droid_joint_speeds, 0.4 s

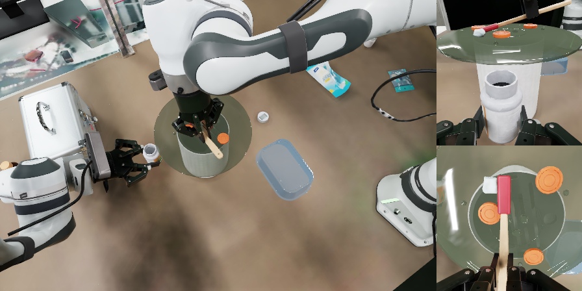R joints 15 31 40 -87 -6 99 49, 394 -44 244, -30 -1 -95, 6 -100 0, 13. L joints -18 25 -8 -123 -91 120 146, 456 94 136, -12 -92 -37, -99 14 -1, 45. Camera 115 84 880, 34 -21 -92, -50 -86 1

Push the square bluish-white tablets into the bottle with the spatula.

[0.00, -0.01, 0.00, -0.01, 0.00, 0.01, 0.07, 1.00, -0.02, 0.02, -0.02, 0.06, -0.08, 0.09, -0.04, 0.94]
